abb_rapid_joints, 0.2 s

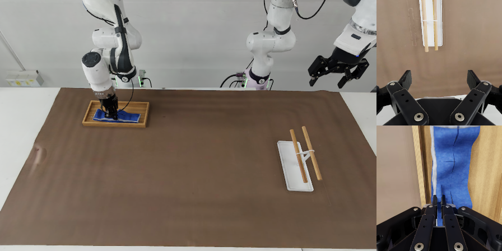R joints -1 -19 3 -158 2 140 95, 380 -391 31, 1 1 -100, -100 7 -1, 9. L joints -2 -4 -1 -87 -1 83 5, 523 413 383, -2 -1 -100, -8 -100 1, 89. Camera 1057 -42 879, -59 1 -80, 0 100 1
T_ROB_R: MoveAbsJ [-1.3,-18.7,2.9,-158.0,1.8,139.8,95.1], vmax, fine, tool0;
T_ROB_R: g_MoveTo 8.9;
T_ROB_L: MoveAbsJ [-2.2,-3.7,-1.3,-86.9,-0.9,83.0,5.0], vmax, fine, tool0;
T_ROB_L: g_MoveTo 88.8;

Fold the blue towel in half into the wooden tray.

T_ROB_R: MoveAbsJ [-1.3,-18.5,2.9,-158.0,1.9,139.9,94.9], vmax, fine, tool0;
T_ROB_R: g_MoveTo 0.0;
